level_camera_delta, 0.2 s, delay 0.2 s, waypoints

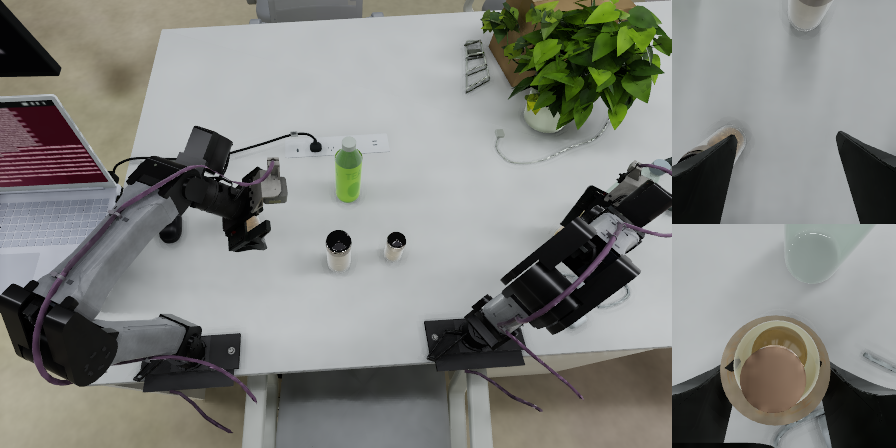R 559 767 394, 42 69 59, 80 1 -60, 66. L -164 678 354, 63 77 10, 18 -1 -98, 86. Camera 853, -1 88 47, 100 2 0

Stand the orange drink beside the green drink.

R456465518503489496459 L500500500500500499501
